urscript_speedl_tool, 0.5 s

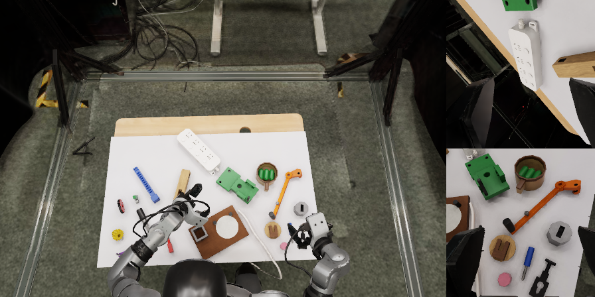R 238 986 165, -32 63 71, 92 5 38, 80. L -106 1031 272, 29 67 68, -63 67 -39, 63. Camera 1196, -1 92 38, 100 1 0

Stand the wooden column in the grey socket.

speedl(in_tool([0.000, 0.000, 0.000, 0.00, 0.00, 0.00]), a=5) # right
rq_move(0) # right
speedl(in_tool([0.023, 0.041, 0.039, -0.10, 0.11, 0.69]), a=5) # left
rq_move(58) # left
